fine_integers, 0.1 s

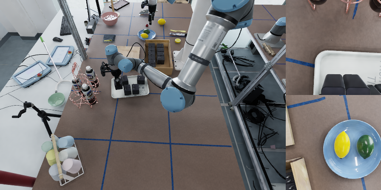R 345 -319 202, 1 1 -100, -26 -97 -1, 87. L 588 392 116, 0 1 -100, 21 -98 -1, 65. Camera 373 1117 1008, 2 -57 -82, -100 -4 0
34493,-31928,20157,-31063,4075,-68,8688,58844,39153,11586,-31181,-3320,64,6466

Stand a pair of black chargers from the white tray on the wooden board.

34492,-31920,20179,-31066,4062,-72,8760,56800,30258,15784,-30065,-8957,65,2483
